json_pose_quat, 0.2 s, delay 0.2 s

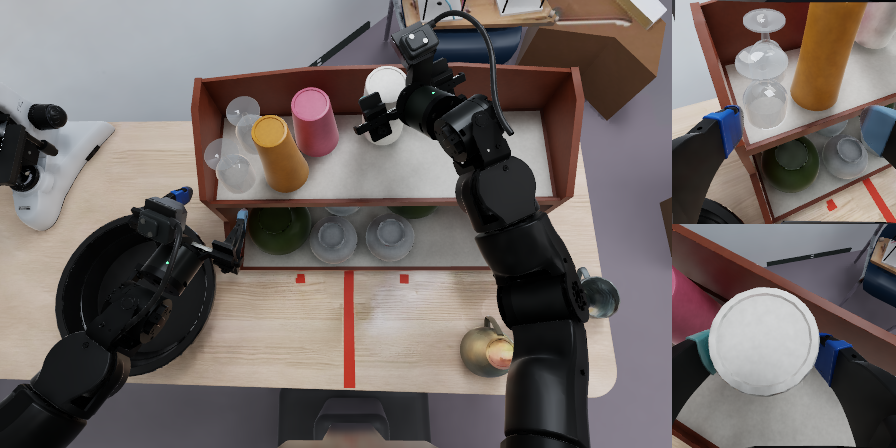R 508 -51 320, 63 34 -70, 47 -88 0, 65. L 344 202 313, 86 -33 -39, -36 -93 1, 81. Camera 150 -3 850, 28 5 -96, 0 -100 -6
{"right": {"position": [0.508, -0.051, 0.320], "rotation": [0.095, -0.895, -0.224, -0.373], "gripper": 0.065}, "left": {"position": [0.344, 0.202, 0.313], "rotation": [0.104, 0.820, -0.149, 0.542], "gripper": 0.081}}

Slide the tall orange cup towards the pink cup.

{"right": {"position": [0.507, -0.048, 0.313], "rotation": [0.097, -0.896, -0.228, -0.369], "gripper": 0.024}, "left": {"position": [0.335, 0.215, 0.308], "rotation": [0.099, 0.823, -0.155, 0.537], "gripper": 0.082}}
